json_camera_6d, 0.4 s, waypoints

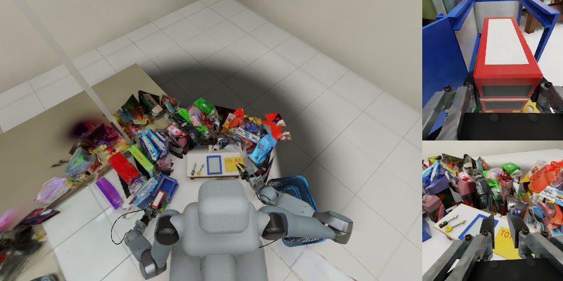R 180 163 1364, -49 -52 70, 85 -48 24, 20. L -397 465 1528, 36 -57 73, 92 35 -18, 50. Camera 1647, -1 -47 -88
{"right": {"position": [0.180, 0.163, 1.364], "rotation": [-0.206, -0.710, -0.673, 0.846, -0.475, 0.242], "gripper": 0.020}, "left": {"position": [-0.397, 0.465, 1.528], "rotation": [0.152, -0.741, -0.655, 0.919, 0.350, -0.183], "gripper": 0.050}}

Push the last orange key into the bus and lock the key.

{"right": {"position": [0.180, 0.163, 1.363], "rotation": [-0.206, -0.711, -0.673, 0.846, -0.475, 0.242], "gripper": 0.021}, "left": {"position": [-0.377, 0.423, 1.550], "rotation": [0.152, -0.737, -0.659, 0.917, 0.354, -0.185], "gripper": 0.009}}
